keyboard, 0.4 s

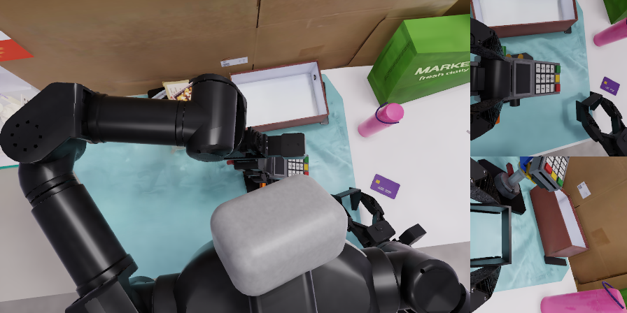R 328 1017 47, -43 39 81, 88 37 29, 80. L 80 861 123, 35 93 -2, -4 -1 -100, 54. Camera 1116, 0 99 16, 100 0 0

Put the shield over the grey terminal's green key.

R> a27 r19 w19 i9 q20 j3 x41 L> x40
